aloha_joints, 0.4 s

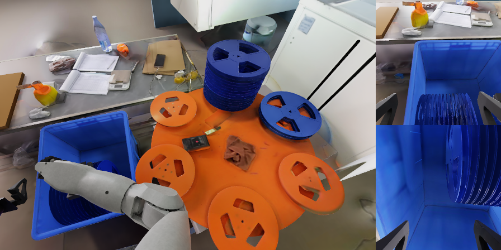R joints -32 -14 65 85 70 34 86, 496 66 27, 17 -11 -98, -4 99 -11, 72. L joints -30 3 3 -126 5 26 0, 449 250 184, 94 1 -35, 2 -100 0, 89. Torso joints -485. Base. Camera 149 -329 812, 55 -14 -83, -23 -97 1
[-0.532, 0.059, 0.053, -2.206, 0.083, 0.461, -0.008, 0.99, -0.553, -0.252, 1.137, 1.479, 1.216, 0.587, 1.508, 0.80, -0.485, 0.000, 0.000, 0.000]

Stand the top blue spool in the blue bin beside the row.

[-0.532, 0.059, 0.052, -2.206, 0.083, 0.461, -0.008, 0.99, -0.636, -0.330, 1.154, 1.634, 1.052, 0.550, 1.629, 1.00, -0.485, 0.000, 0.000, -0.001]
